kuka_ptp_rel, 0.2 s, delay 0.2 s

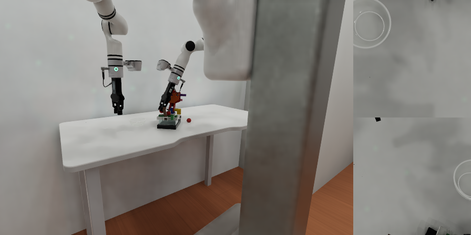R joints 70 111 -140 -62 68 51 -7, 338 101 97, 11 41 -91, 95 -30 -1, 25. L joints -44 -65 -38 -81 -82 66 233, 316 327 114, -1 2 -100, -100 -5 1, 30. Camera -428 576 273, 78 -58 -24, -60 -80 0

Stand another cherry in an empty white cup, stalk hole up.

R: PTP_REL {A1 -0.25, A2 0.38, A3 -0.20, A4 0.58, A5 -0.06, A6 -0.48, A7 -0.38}
R: GRIP(23.2)
L: GRIP(30.0)
